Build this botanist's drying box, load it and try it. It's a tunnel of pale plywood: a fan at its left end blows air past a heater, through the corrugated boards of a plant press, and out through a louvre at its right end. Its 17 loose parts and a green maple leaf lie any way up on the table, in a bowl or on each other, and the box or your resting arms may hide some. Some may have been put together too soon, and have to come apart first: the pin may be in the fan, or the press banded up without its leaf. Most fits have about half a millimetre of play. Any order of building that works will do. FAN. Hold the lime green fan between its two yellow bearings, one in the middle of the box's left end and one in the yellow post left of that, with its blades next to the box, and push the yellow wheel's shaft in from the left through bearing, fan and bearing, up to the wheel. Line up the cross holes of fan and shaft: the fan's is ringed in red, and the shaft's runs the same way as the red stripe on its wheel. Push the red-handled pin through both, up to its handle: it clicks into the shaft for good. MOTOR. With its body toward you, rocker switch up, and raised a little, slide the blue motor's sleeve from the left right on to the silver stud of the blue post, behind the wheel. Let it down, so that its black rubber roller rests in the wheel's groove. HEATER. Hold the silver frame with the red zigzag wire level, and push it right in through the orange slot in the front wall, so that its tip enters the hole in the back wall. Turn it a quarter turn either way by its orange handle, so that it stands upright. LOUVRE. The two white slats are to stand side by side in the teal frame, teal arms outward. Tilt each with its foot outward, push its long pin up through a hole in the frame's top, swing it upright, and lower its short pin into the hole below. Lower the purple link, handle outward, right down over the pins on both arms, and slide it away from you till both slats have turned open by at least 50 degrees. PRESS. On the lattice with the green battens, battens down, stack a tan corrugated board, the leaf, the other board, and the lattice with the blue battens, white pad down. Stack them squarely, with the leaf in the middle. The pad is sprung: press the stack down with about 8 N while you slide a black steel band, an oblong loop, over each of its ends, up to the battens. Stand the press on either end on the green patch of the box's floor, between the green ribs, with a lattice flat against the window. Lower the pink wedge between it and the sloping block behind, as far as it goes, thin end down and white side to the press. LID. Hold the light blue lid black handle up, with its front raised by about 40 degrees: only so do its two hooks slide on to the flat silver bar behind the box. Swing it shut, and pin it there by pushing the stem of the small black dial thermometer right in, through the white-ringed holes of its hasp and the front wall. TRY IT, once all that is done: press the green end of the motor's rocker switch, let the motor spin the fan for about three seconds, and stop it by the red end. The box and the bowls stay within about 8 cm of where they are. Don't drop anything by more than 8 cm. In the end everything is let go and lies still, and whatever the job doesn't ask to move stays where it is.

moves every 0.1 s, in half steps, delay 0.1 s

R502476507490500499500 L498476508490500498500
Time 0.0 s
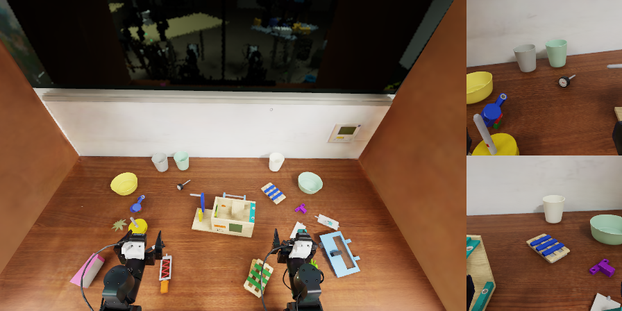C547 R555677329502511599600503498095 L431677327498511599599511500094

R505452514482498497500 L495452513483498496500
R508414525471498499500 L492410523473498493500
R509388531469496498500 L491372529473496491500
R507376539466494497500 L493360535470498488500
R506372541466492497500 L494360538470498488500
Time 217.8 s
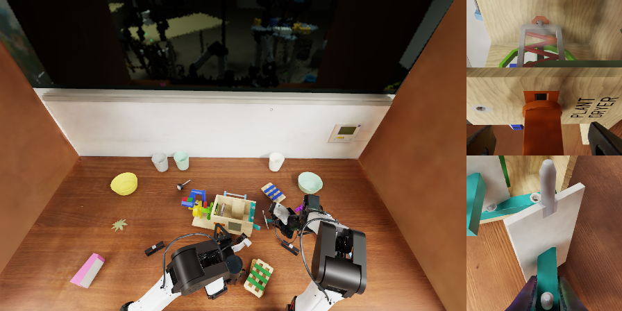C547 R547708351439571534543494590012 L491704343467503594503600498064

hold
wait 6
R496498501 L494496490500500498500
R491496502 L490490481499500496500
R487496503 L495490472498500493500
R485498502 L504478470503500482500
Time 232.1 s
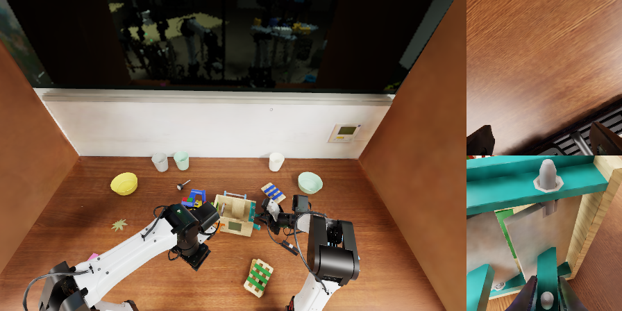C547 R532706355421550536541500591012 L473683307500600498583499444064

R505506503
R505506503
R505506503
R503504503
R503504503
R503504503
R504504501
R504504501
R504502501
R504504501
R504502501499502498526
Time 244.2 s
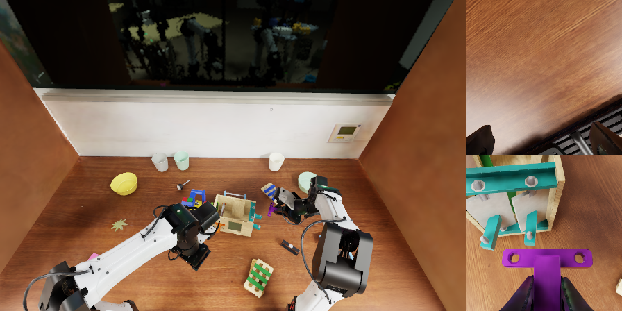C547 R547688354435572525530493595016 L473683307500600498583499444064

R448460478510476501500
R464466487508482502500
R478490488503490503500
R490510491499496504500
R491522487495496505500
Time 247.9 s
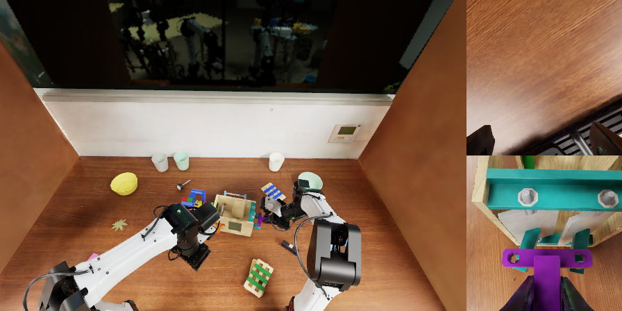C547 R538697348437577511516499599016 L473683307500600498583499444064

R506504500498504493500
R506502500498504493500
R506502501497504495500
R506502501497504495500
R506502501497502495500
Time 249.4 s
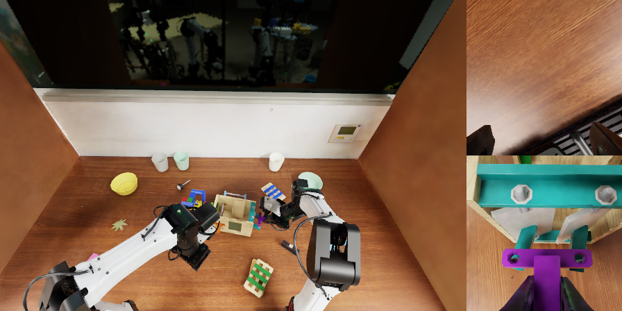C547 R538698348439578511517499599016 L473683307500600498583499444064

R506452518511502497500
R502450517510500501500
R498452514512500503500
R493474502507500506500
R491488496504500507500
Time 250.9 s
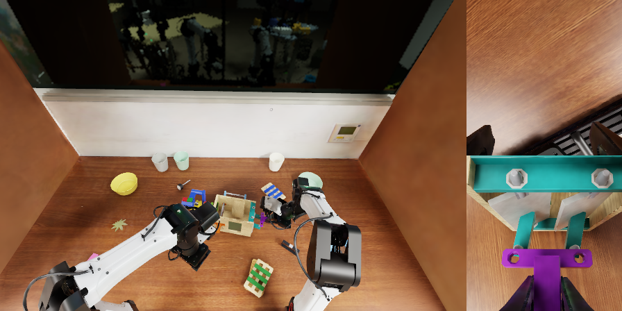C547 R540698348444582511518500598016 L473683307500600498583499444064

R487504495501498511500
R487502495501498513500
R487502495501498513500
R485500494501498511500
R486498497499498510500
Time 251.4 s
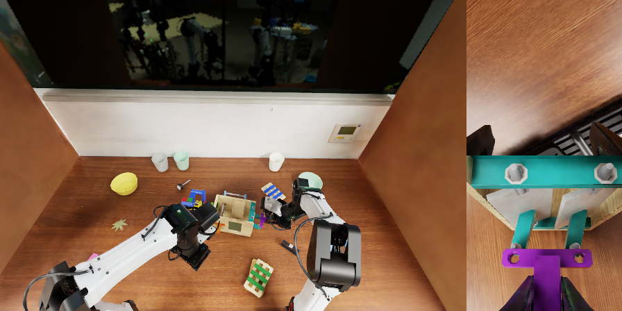C547 R540699348444582510518500598016 L473683307500600498583499444064

R488494499502498509500
R487494501502498509500
R489494501502498507500
R489494501502498507500
R491470512509498506500
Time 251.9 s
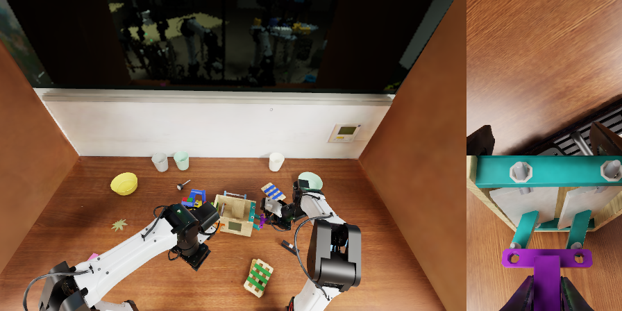C547 R540699347442581510519501598016 L473683307500600498583499444064

R490444522515498506500
R490442522513498505500
R492440523514498503500
R499466512509498498500
R508488502506500493500
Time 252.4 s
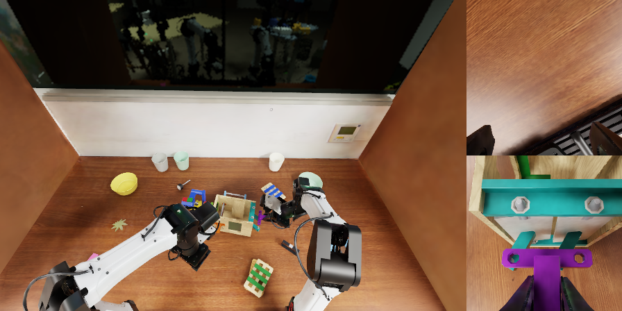C547 R537695349436576511518500598016 L473683307500600498583499444064

R511496499504500491500
R512504495501500490500
R512510493499502487500
R514516495499502487500
R514518495497502489500
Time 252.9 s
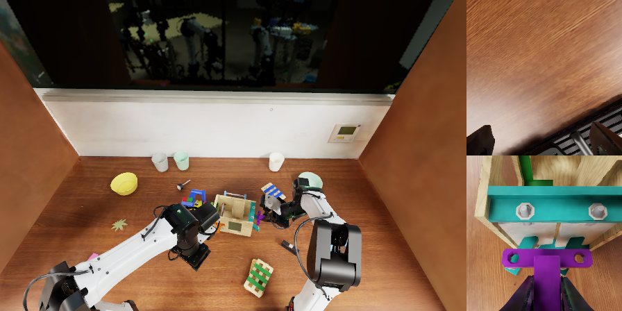C547 R537695348435575511517500599016 L473683307500600498583499444064

R514520493497502489500
R515518498497502489500
R515516498499502487500
R515514500499502487500
R515512498499502487500
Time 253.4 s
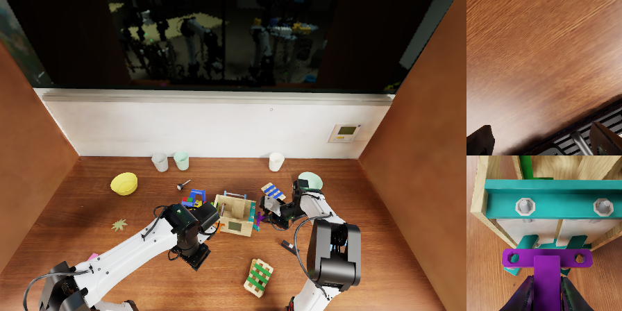C547 R537696348435575511517500599016 L473683307500600498583499444064

R515510498497502489500
R515510498497502489500
R515508500497502487500
R515508500497502489500
R513506499499502489500
R508504500500500494500
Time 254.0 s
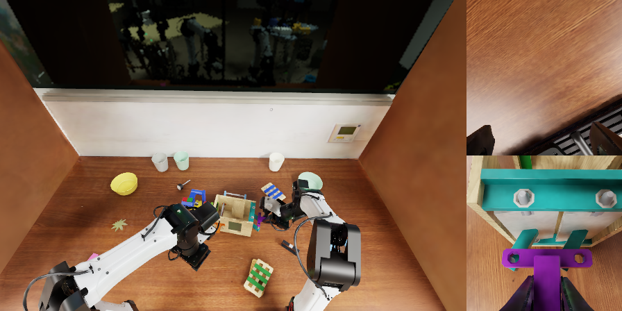C547 R538698348437577511517500599016 L473683307500600498583499444064

R506502501
R506502501
R506502501
R506502501
R506502501
R504500501
R503500503
R503500503
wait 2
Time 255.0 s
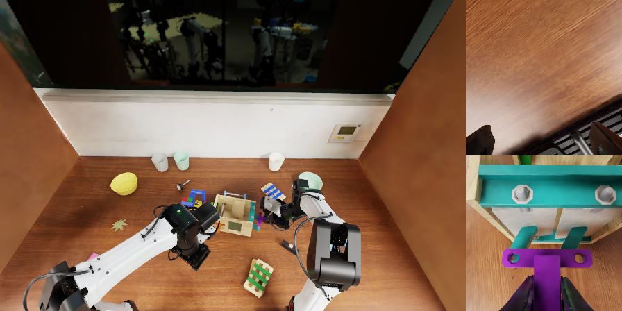C547 R538698348438578511517499599016 L473683307500600498583499444064

hold
R502506499
R502512499
R503518495496502499500
R502524492
R502530492
R502532492
R502534492
R501534488494500499500
R502534486494500499500
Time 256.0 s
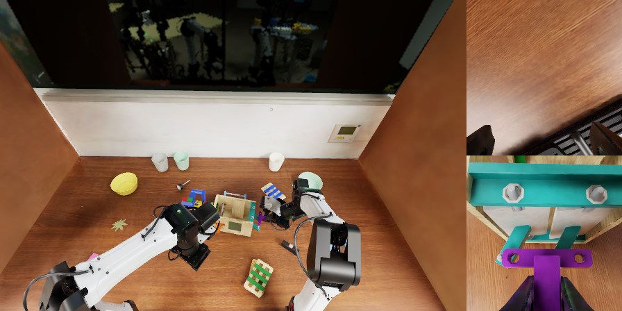C547 R538698350439578513517497598016 L473683307500600498583499444064

R502534484492500500500
R502534484492500500500
R502534484492500498500
R503534482490500499500
R503534482490500499500
R503534482490500498500
R503534482490500498500
R501538480488500499500
R502544476486500498500
R503546474486500498500
R503548474486500498500
R503550472484500498500
R503550472484500498500
R503550472484500498500
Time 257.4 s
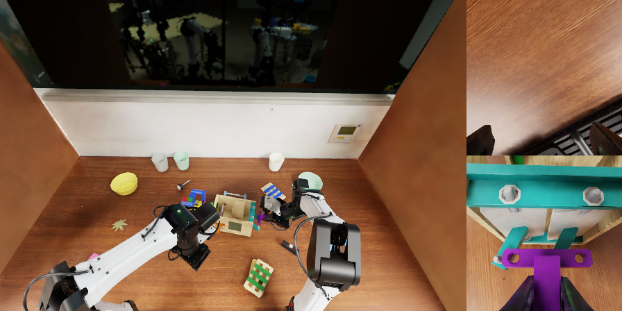C547 R538698350438577514517496598016 L473683307500600498583499444064

R503550472484500498500
R503550472484500498500
R505550472484500498500
R505550472485500496500
R505550472485500496500
R505550472485500496500
R505550472485500496500
R505550472485500496500
R505538474486500497500
R505516481489500495500
R504506485491500496500
R505506487493500496500
R504508491
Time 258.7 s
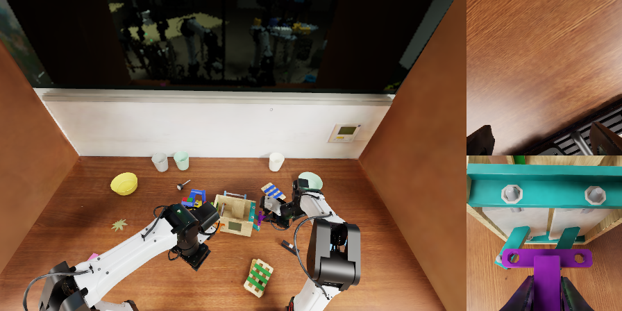C547 R538698350438578513517498598016 L473683307500600498583499444064

R502508490
R502508490
R502508490
R502508492
R502508492
R502508492
R502508492
R502512490
R503518488494500499500
R501522488494500499500
R502526486492500498500
R502532484490500498500
R502534484490500498500
R503538482490500498500
R501544480488500497500
R502546476486500497500
R503550474486500498500
R503556472484500498500
R503556472485500496500
R501556471483500496500
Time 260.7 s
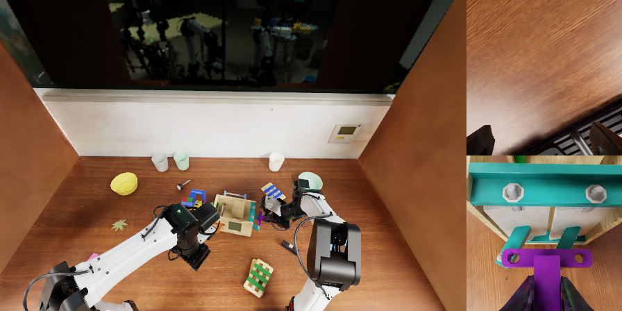C547 R538698349437577513518497598016 L473683307500600498583499444064

R503558472483500494500
R503558472483500494500
R503556472483500494500
R503556472483500494500
R503556472481500493500
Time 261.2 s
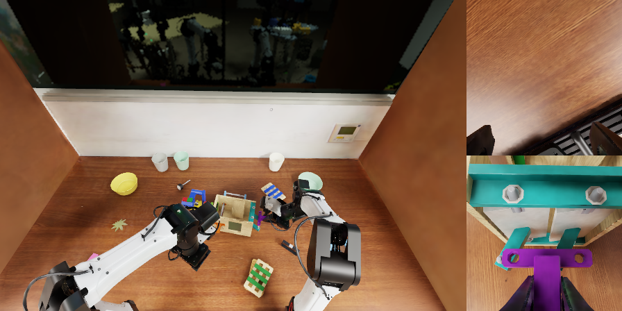C547 R538698349437576514518497598016 L473683307500600498583499444064

R503556472481500493500
R505556472484500492500
R505556472484500492500
R503556472481500493500
R506516485490500491500
R506478500500500492500
R506464500498500491500
R502454500500500494500
R497458505
R488458514511500505500
R483458516512500509500
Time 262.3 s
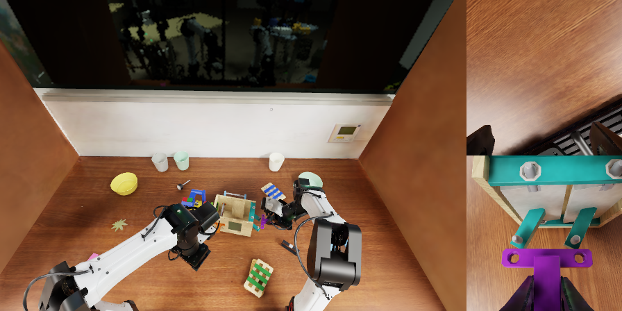C547 R541698346444583506518505598016 L473683307500600498583499444064

R481456518514500512500
R480456520515500512500
R480456520515500512500
R479456519515500512500
R479460517513500514500
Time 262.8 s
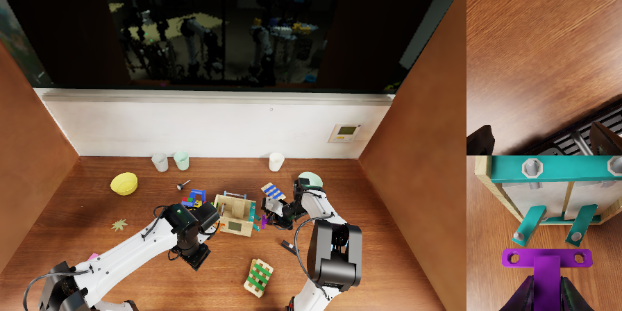C547 R541696346445583507518503598016 L473683307500600498583499444064

R482472512507500512500
R488486507504500509500
R493494504
R496498501
hold
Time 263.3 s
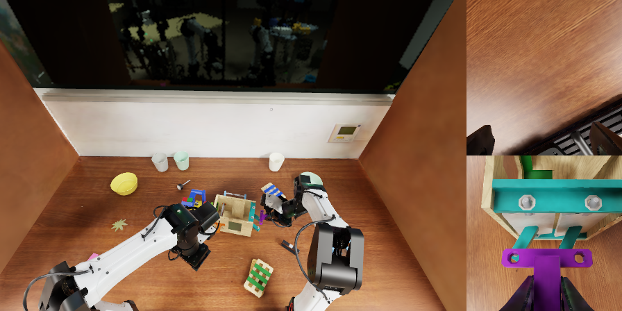C547 R539692348440580511517500598016 L473683307500600498583499444064

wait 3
R498512491498500500500
R496520484496500501500
R493526478494500500500
R494526474491500502500
R493524478494500500500
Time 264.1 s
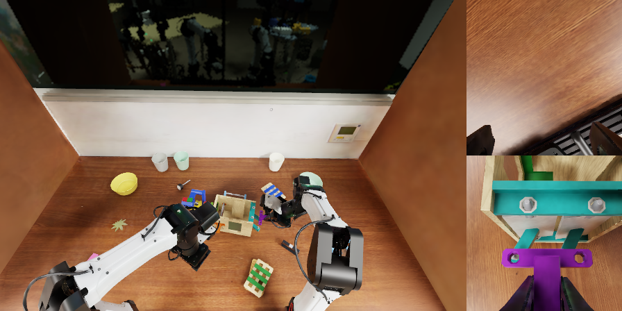C547 R538694347440579510517501598016 L473683307500600498583499444064

R494524482
R495526480494500500500
R496526484496502501500
R498524491498502501500
R498520491498502501500
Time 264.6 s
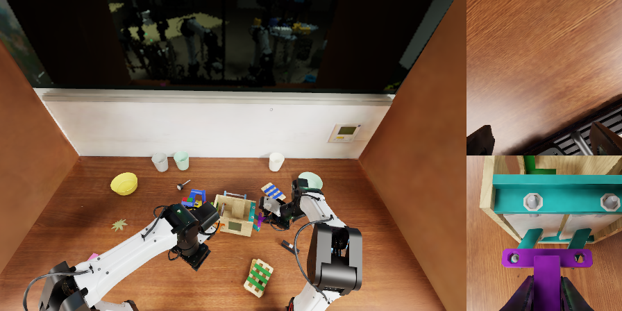C547 R538696347440579512518499598016 L473683307500600498583499444064

R498516491498500501500
R499516489
R497516487
R498516485
R500516485
R498516485
R498516485
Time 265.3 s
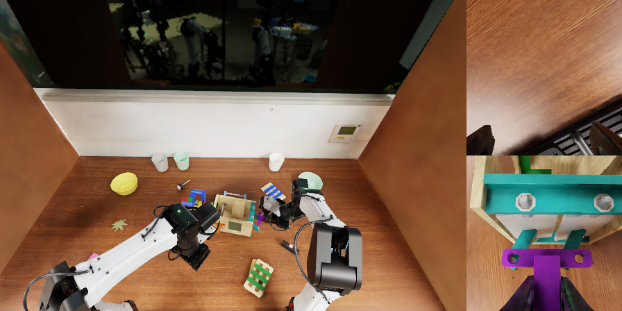C547 R538696348440579512518498598016 L473683307500600498583499444064

R499512489
R500508494
R500504498
R500504498
hold
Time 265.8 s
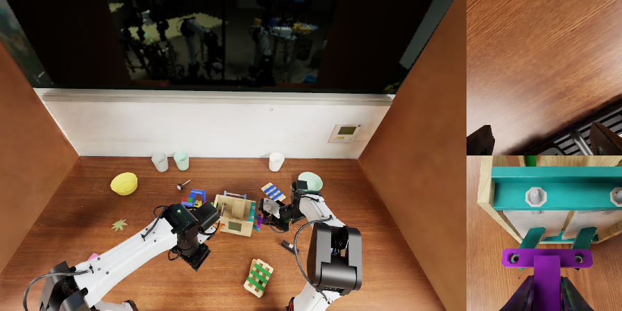C547 R537698346439579511518500598016 L473683307500600498583499444064

hold
R500508498
R501514496498500500500
R501518494496500499500
R501520496494500499500
R501520496494500499500
R501522496
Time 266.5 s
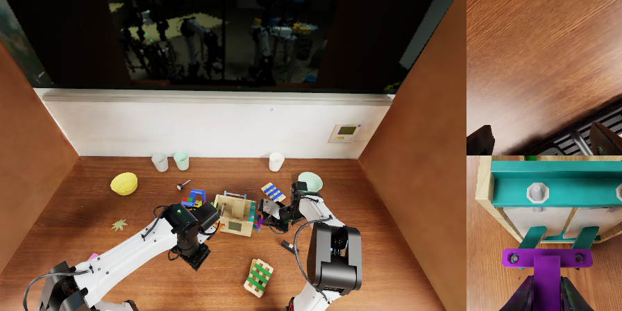C547 R537699346439579511518500598016 L473683307500600498583499444064

R501522496496500499500
R502520499499500498500
R502516500
R502514500
R502514500
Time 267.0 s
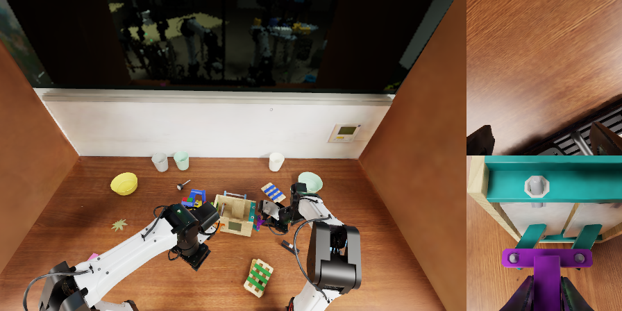C547 R537700346439578512518499598016 L473683307500600498583499444064

R502514500
R502514500
R502514499
R502514500
R502512499
R502512499
R502512500
R503514497
R504518493495500497500
R502520490495500497500
R503522488492500498500
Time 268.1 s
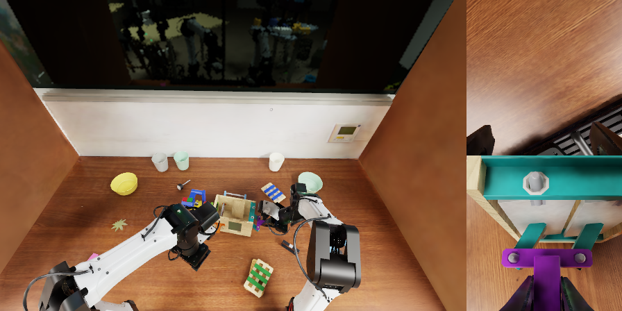C547 R537701346439578511518500598016 L473683307500600498583499444064

R503524488490500498500
R503522488492500498500
R503522488492498498500
R503520488493498496500
R503520488493500496500
R503520488493500496500
R503520488493500496500
R503520488493498496500
R503520488493498496500
R503520488493498496500
R503520488493500496500
R507510504497500495500
R513498522501500494500
R518494527503500495500
R521488532506502493500
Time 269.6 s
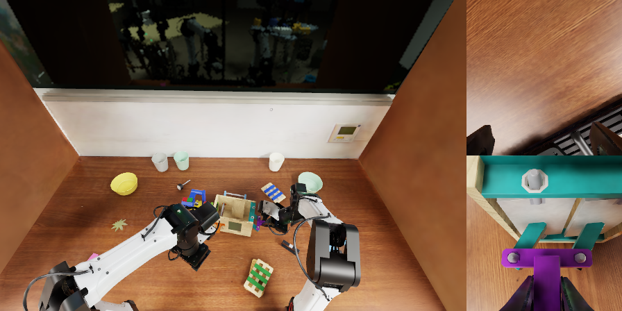C547 R537701346439578510517501598016 L473683307500600498583499444064

R523488539508502494500
R523486545510502494500
R519486546509502496500
R516486541507500496500
R514486535507500498500
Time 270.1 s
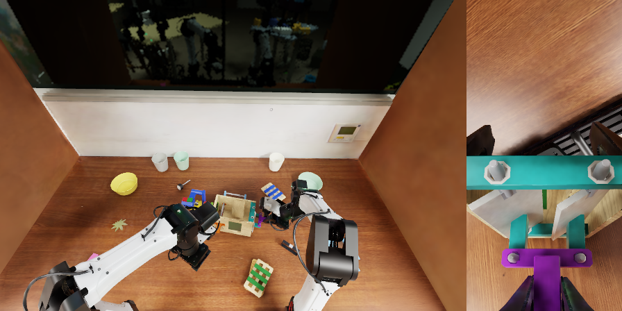C547 R539701351440579511518500598016 L473683307500600498583499444064

R508490527505500497500
R503494521502500499500
R501494519
R500498515499500498500
R499502510
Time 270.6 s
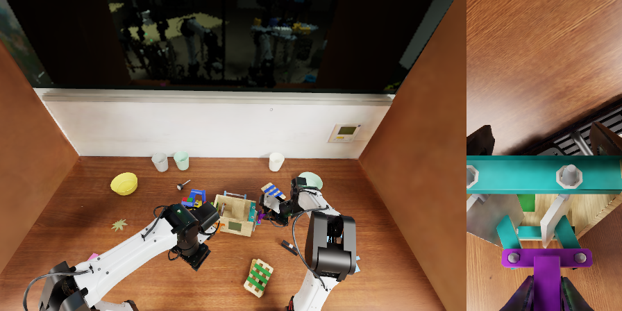C547 R539701354439579512518499598016 L473683307500600498583499444064

R500502508
R500500506
R500500506
R500500506
R500500506
R501500504
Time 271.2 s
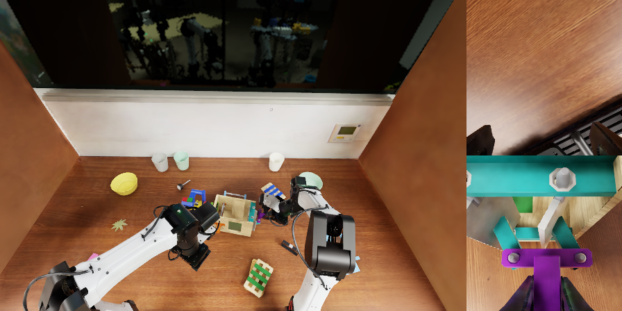C547 R539702354439579512518499598016 L473683307500600498583499444064

hold
hold
hold
hold
hold
